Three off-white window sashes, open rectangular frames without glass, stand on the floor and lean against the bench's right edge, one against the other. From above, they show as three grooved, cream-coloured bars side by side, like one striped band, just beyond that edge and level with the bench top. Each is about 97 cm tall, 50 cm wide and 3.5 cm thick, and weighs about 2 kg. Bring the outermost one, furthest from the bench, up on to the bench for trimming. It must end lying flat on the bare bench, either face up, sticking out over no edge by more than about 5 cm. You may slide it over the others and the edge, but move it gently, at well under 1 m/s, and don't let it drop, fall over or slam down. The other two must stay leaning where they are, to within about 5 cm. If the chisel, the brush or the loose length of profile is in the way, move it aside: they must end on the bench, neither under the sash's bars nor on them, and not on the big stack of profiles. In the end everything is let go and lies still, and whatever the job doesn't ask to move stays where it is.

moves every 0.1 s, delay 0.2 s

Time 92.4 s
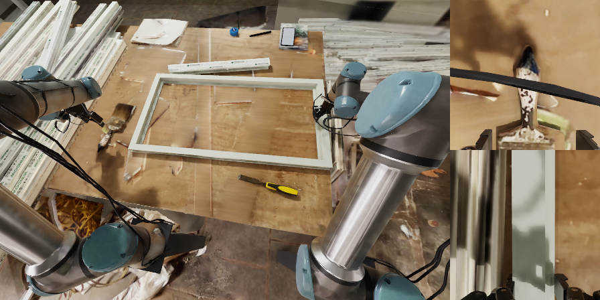C565 R610711384500600501401500513045 L329689379500600500405500531087

R499504500
R499505499
R499506499
R499507499
R499508498
R500500500
hold
R500499499
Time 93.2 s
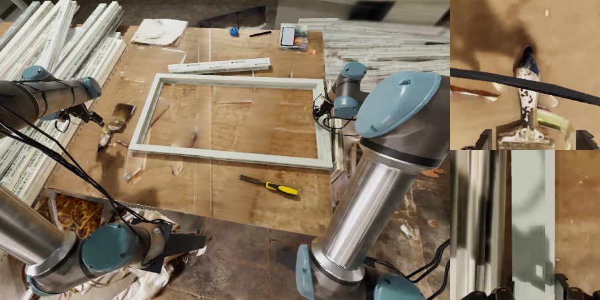C565 R610711384500600501401500513045 L329689379500600500405500531087

hold
hold
hold
R500500500501500500522
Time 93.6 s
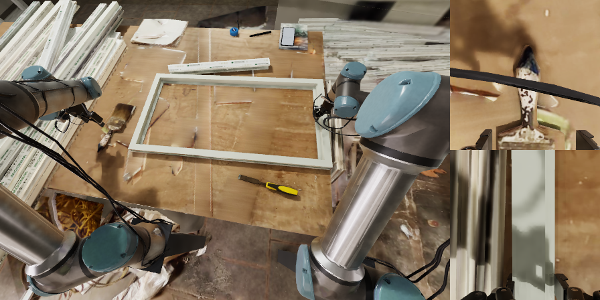C565 R610711384500600501401500513045 L329689379500600500405500531087

R500500500501500500522
R500500500501500500522
R500501500500500500522
R500501500500500500521
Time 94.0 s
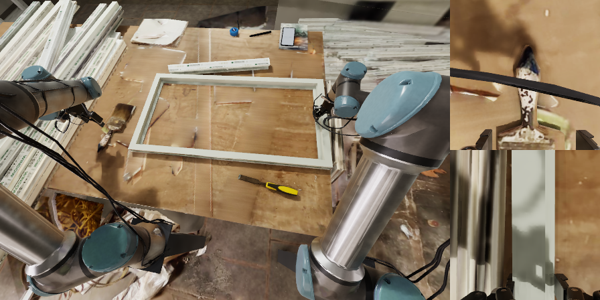C565 R610711384500600501401500513045 L329689379500600500405500531087

R499502499499500500507
R499502499
R499502499
R499502499
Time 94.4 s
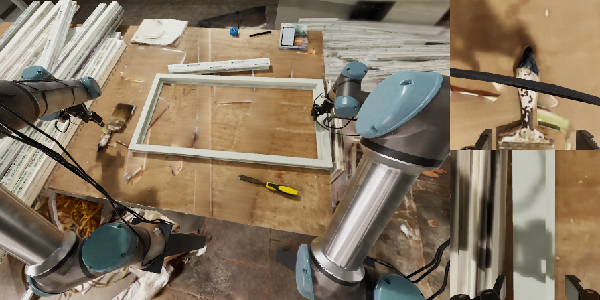C565 R610710385500600502401500513066 L329689379500600500405500531087

R499502499
hold
hold
hold
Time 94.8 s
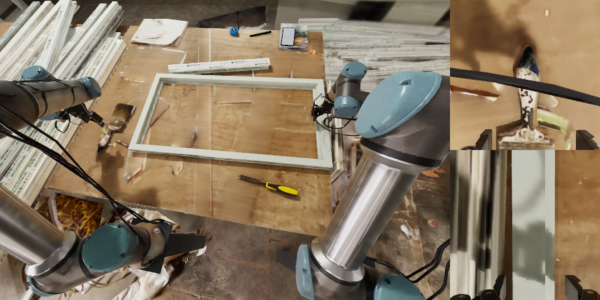C565 R610711384500600501401500513066 L329689379500600500405500531087

R502476499501500500522
R504452498501500500522
R514431492501500500522
R523418487501500500522
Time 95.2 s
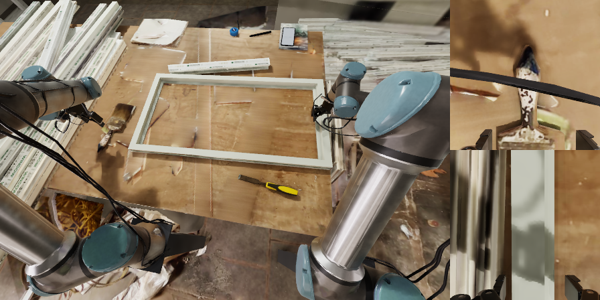C565 R610710384500600501401500513066 L329689379500600500405500531087

R521434487500500500513
R517453490
R510472493
R506485497
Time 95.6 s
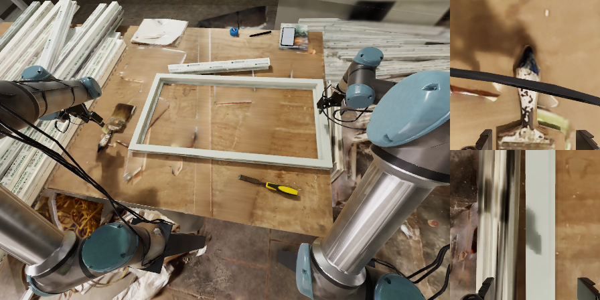C565 R613694382500600501401500513087 L329689379500600500405500531087

R504491499
R503494500
R502496500
R501498500
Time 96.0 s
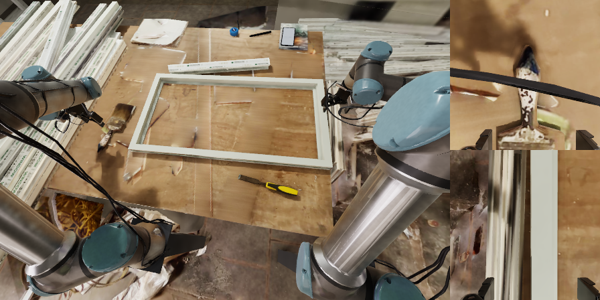C565 R615689381500600501401500513087 L329689379500600500405500531087

hold
hold
hold
hold
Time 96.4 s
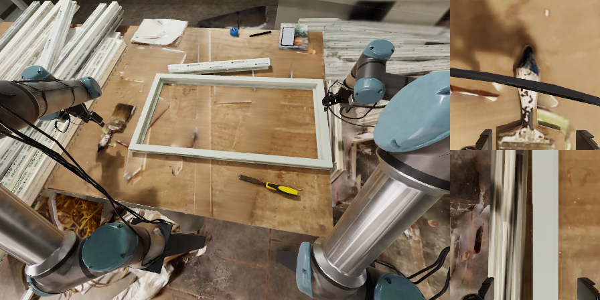C565 R616688381500600501401500513087 L329689379500600500405500531087

R499502500
hold
hold
hold
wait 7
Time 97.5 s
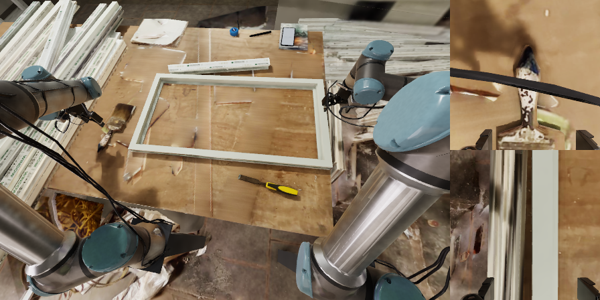C565 R615688381500600501401500513087 L329689379500600500405500531087

hold
hold
hold
hold
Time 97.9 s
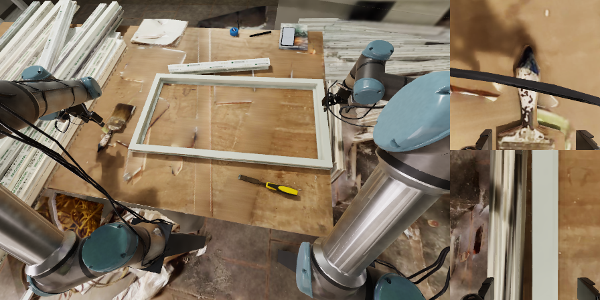C565 R615688381500600501401500513087 L329689379500600500405500531087

done
